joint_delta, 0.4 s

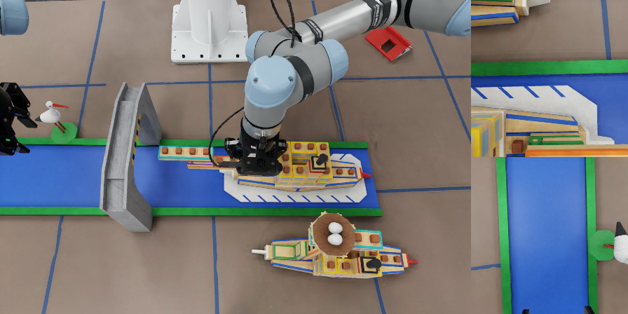R joints 60 -71 114 -106 127 134, 510 -395 216, -1 1 -100, -100 7 1, 57. L joints -40 -140 -83 -87 -117 -55, 542 87 109, 1 0 -100, -9 -100 -1, 45. Camera 845 -9 791, -42 7 -91, 8 100 5

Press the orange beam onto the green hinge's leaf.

R500500500500500500501 L504504505489505494460
